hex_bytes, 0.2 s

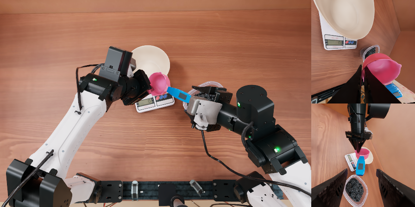R 88 612 212, -68 49 55, 27 -52 81, 66. L -31 706 281, 56 79 26, 73 -61 31, 5. Camera 902, -2 95 31, 100 2 0

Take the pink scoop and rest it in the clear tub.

8057F28FA7E480C7FF48B800800800800800800FFF
